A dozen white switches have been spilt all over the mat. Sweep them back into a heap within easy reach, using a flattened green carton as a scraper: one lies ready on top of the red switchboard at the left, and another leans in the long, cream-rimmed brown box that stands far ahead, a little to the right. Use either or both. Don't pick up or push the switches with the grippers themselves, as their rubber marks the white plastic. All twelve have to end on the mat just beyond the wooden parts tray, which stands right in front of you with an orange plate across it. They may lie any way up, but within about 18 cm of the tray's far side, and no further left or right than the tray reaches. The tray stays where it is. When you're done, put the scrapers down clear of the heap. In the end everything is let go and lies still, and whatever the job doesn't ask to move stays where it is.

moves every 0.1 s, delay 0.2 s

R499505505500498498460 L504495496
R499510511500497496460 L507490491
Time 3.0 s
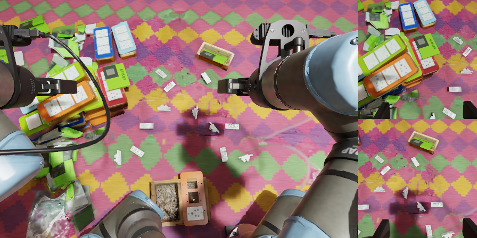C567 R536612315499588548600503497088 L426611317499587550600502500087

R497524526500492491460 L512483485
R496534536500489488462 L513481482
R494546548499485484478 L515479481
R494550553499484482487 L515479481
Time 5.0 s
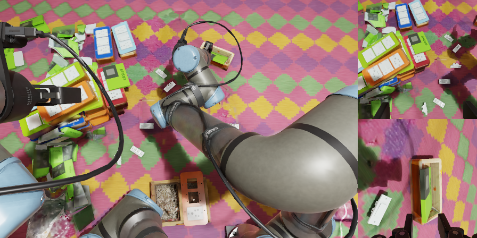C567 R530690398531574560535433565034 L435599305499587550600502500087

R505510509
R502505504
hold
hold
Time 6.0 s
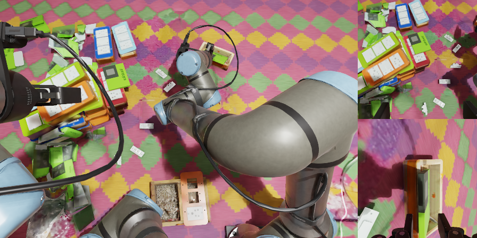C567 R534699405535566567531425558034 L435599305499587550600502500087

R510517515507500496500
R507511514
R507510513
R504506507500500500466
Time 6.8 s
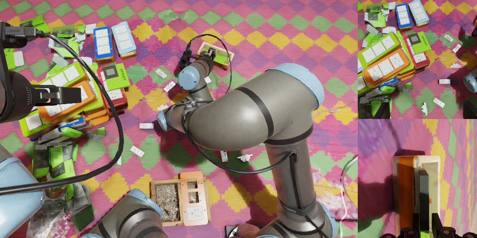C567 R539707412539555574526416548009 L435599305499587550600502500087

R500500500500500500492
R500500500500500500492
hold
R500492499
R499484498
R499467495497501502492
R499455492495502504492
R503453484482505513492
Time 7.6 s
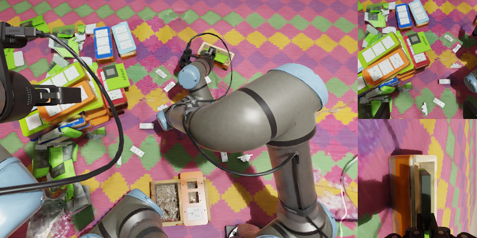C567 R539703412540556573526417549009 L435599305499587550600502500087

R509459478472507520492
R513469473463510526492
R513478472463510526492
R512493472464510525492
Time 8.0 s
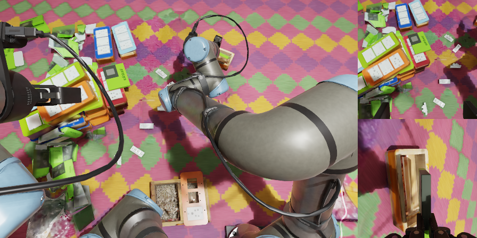C567 R541688405529582549546443568009 L435599305499587550600502500087

R512501472465510524492
R509506478474508518492
R507505485482505512492
R503503493493502505492
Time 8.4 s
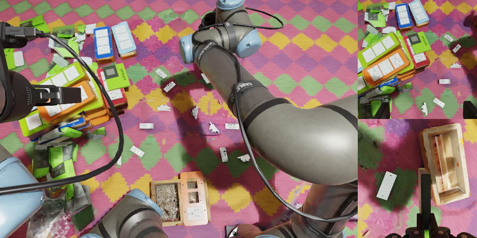C567 R545687395505600506565492575009 L435599305499587550600502500087

R502501498497501502492
hold
hold
hold
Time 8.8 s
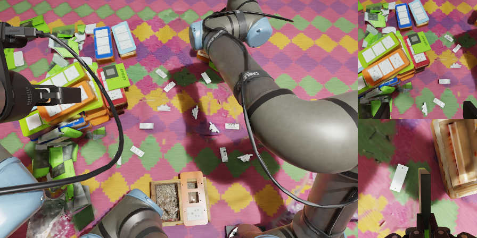C567 R546688393500600500567500574009 L435599305499587550600502500087

R500508500
R500517500
R500530500
R499536499
R491527490500499500492
R483515480
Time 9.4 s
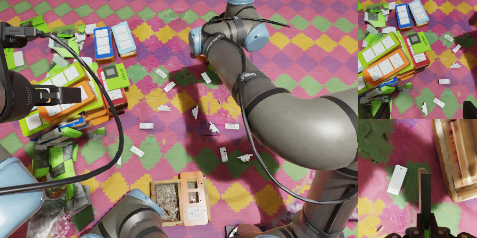C567 R546697393500600500567500574009 L435599305499587550600502500087

R473503469500497500492
R471499466
R468499463500497500492
R469499463500497500491
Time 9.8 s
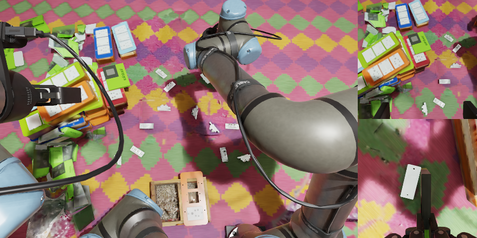C567 R538701384500600500565500576009 L435599305499587550600502500087

R469499462500496500491
R470499462500496500491
R470498461500496501491
R470498461500496501491
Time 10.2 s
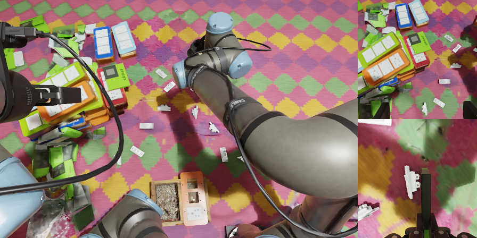C567 R527701370501600500562500579009 L435599305499587550600501500087

R471498461500496501491
R472499461500496500491
R473499461500495500491
R473498460500495500491
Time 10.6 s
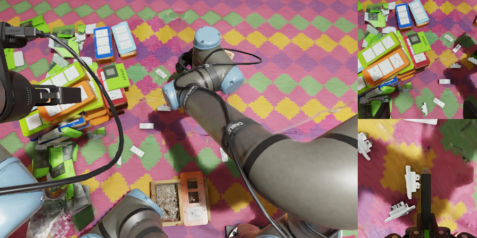C567 R517701357500600499558500582009 L435599305499587550600501500087

R473498460501495500491
R473498459501496500491
R474499459500496500491
R476499459500496500491
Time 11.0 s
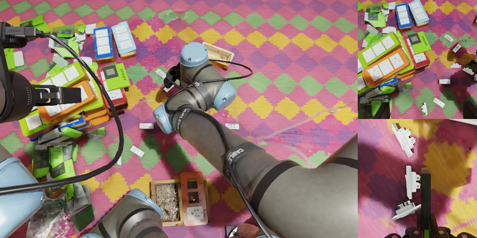C567 R507701342500600500553500585009 L435599305499587550600501500087

R476499458500496500491
R476499457501496500491
R479498462500496500491
R482499466500496501492
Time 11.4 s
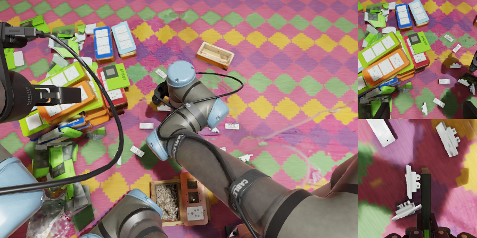C567 R498701327501600500549500587009 L435599305499587550600502500087

R491488484
R499478498
R505467520500501500492
R506465530
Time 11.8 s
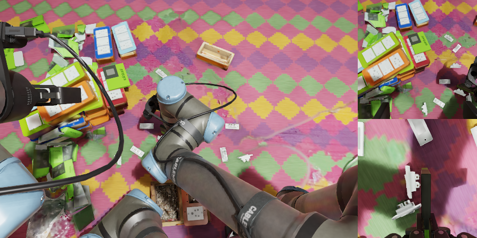C567 R494697319500600500546500589009 L435599305499587550600502500087

R502476551500504500492
R499490564500505500492
R496501577500507500492
R496500578500506500492
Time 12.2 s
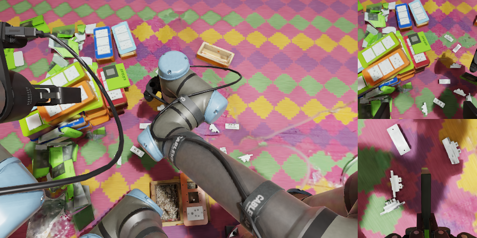C567 R495688335500600500549500587009 L435599305499587550600502500087

R496500580500507500492
R496500580500506500492
R497501580500506500492
R497501580500506500492
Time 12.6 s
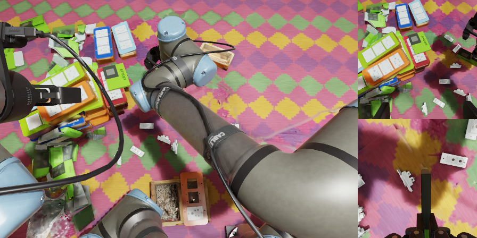C567 R494688364500600500556500583009 L435599305499587550600502500087

R497501575500506499492
R497501571500506499492
R498501551500505500492
R499501535500503500492
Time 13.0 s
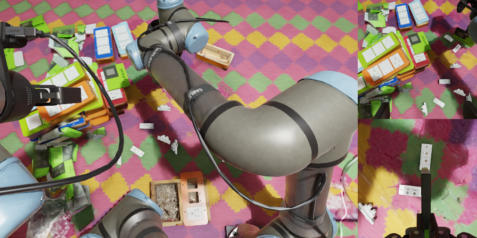C567 R493688392500600500562500578009 L435599305499587550600502500087

R500501513
R500500506
hold
hold
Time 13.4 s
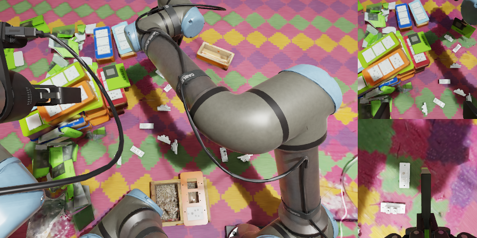C567 R492689400500600500564500577009 L435599305499587550600502500087

hold
R500508500
R500517500
R500530500
R499536499
R491527487499495500492
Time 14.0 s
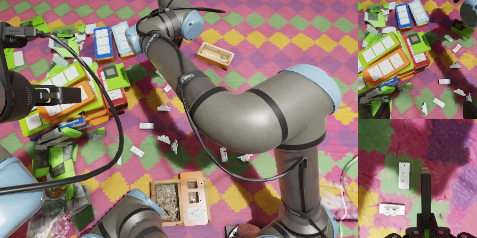C567 R492693400500600500564500577009 L435599305499587550600502500087

R483514476500490500492
R475503464500485500492
R474499461501484501492
R475498457500484500491
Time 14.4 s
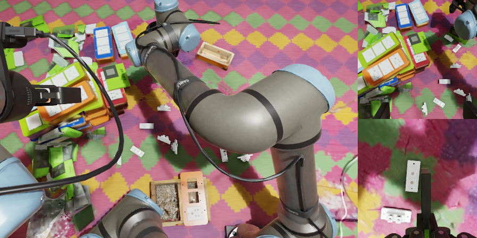C567 R488701394500600500556500583009 L435599305499587550600502500087

R476498456500484500491
R479498455500484500491
R481499454500484500491
R484498453500484500491
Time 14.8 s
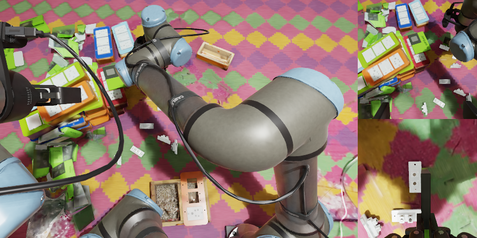C567 R479701378501600500538500592009 L435599305499587550600502500087

R485498453500484500491
R489498452500483501491
R491499452500484501491
R494499451500484501491
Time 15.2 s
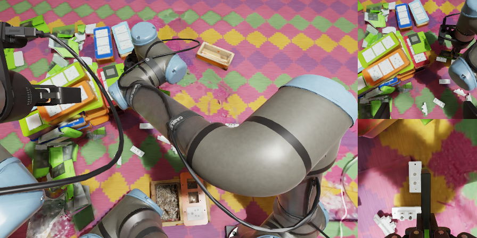C567 R474701361501600500519500598009 L435599305499587550600502500087

R496499451500484500491
R499499450500483500491
R501499451501483500491
R505499451501483500491
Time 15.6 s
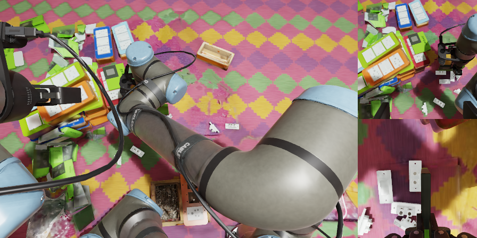C567 R473701343500600499499501600009 L435599305499587550600502500087

R507499452500482500491
R510499452500482500491
R511499452500482501491
R515499453500482501491
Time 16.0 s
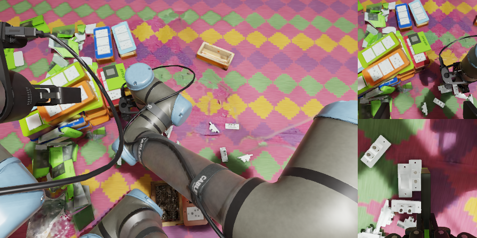C567 R475701326501600500477501597009 L435599305499587550600502500087

R517499454500481500491
R518499459500482500491
R518499463500484500492
R510490481500490500492
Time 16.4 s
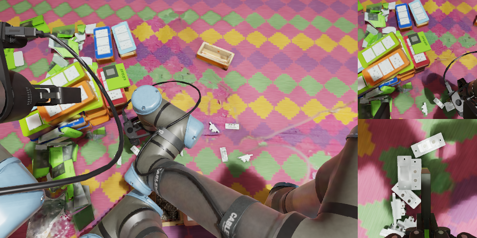C567 R481701309501600500455500589009 L435599305499587550600502500087

R501482495500495500492
R489470508500496500492
R483466509500494501492
R466474500500481501492
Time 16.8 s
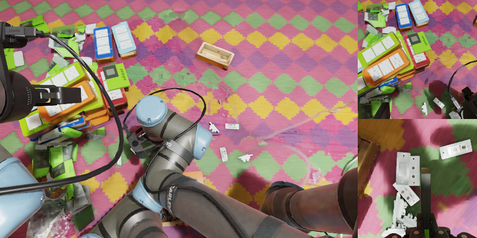C567 R482695305501600500447501585009 L435599305499587550600502500087

R453487490500470500492
R437498481500457500491
R432500479500453500491
R427501477500450500491
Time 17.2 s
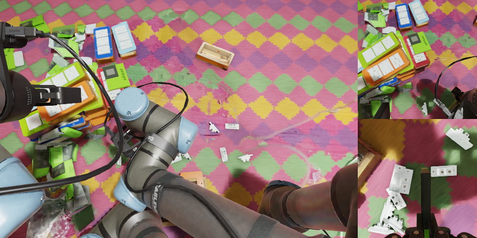C567 R467688304500600500423500564009 L435599305499587550600502500087

R426500477500450500491
R434500480500455500491
R442501481500460500491
R460501487500473500491
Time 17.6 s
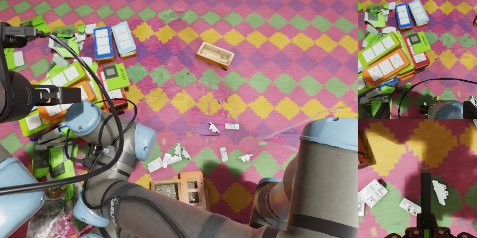C567 R441688296500600500400500506009 L435599305499587550600502500087

R472501491500482500491
R489500496500492500492
R495500497500496500492
hold
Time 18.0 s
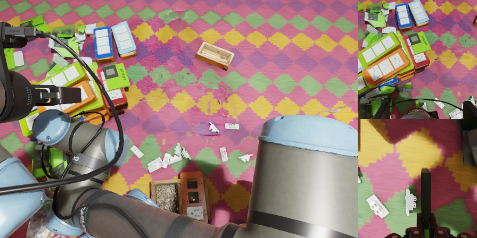C567 R430688293500600500402500480009 L435599305499587550600502500087

hold
hold
R500508499
R500517500
R500529500
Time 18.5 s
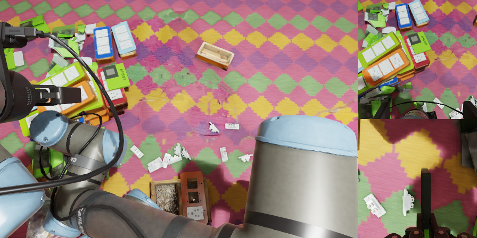C567 R430689293500600500402500479009 L435599305499587550600502500087

R501535500
R514527503500499500491
R527515507500498500491
R540503511
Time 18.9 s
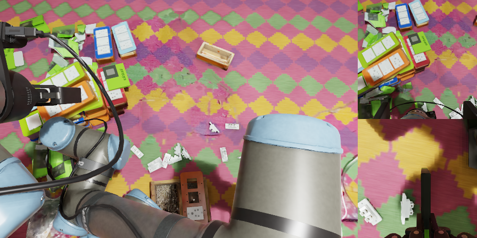C567 R430700293500600500402500479009 L435599305499587550600502500087

R543500512
R546499512500502500492
R546499512500504500492
R546499511500508500492
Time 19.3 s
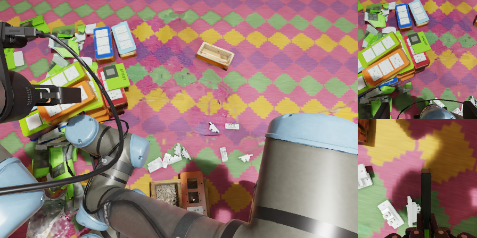C567 R446701296500600500403500478009 L435599305499587550600502500087

R546499510500510500492
R548500508500514500492
R548500506501516500492
R546500503501518500492
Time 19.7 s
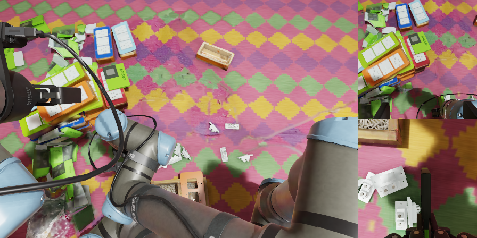C567 R463700299500600500401500489009 L435599305499587550600502500087

R543499501500518500492
R527494500500512501492
R513489500500507501491
R496476502
